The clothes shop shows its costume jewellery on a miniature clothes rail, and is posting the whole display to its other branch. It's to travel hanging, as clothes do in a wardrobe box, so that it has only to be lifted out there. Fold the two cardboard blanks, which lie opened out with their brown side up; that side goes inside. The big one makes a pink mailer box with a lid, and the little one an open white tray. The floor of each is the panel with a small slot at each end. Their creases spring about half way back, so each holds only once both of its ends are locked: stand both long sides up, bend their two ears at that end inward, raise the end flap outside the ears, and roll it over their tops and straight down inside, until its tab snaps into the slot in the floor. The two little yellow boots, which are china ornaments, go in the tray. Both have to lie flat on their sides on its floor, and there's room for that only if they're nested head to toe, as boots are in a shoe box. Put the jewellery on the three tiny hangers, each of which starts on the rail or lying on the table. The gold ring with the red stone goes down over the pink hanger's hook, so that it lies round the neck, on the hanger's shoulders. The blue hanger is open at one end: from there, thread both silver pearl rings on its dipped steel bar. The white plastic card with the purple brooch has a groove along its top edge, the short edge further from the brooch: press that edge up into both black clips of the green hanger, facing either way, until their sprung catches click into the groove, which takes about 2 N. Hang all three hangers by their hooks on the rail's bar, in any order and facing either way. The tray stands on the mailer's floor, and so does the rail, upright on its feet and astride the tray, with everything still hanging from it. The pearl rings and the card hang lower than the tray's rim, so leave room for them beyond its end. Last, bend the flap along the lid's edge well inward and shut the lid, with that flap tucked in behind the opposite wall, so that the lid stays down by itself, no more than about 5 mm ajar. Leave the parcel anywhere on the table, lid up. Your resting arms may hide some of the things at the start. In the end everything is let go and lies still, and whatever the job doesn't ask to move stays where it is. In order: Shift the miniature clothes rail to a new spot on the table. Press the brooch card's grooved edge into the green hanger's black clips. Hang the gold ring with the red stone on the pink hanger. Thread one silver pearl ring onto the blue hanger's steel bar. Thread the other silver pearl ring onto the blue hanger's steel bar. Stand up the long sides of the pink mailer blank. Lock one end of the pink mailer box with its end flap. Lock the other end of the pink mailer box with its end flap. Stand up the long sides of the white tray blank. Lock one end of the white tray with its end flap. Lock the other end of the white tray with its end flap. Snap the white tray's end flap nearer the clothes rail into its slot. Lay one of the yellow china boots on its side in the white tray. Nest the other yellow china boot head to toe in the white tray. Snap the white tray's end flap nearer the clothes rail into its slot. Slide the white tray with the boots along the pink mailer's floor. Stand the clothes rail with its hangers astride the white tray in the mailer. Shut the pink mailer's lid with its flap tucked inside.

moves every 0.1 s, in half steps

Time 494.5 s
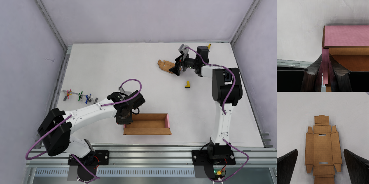C560 R543726426417531547550501587084 L476723332493596528600507502009

L509480519511498493492
L514486508507500492492
L512490503503502490492
L512492500502502492492
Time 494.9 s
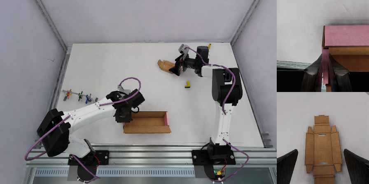C560 R543726426417531547550501587084 L475721334492595531600507503008

L512496500501502494492
L512500500
L512502500
L510502499
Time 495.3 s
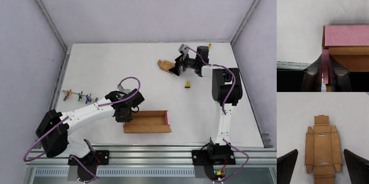C560 R543726426417531547550501587084 L476720335494594533600505503008

L508502498
L506502497
L504502498
hold
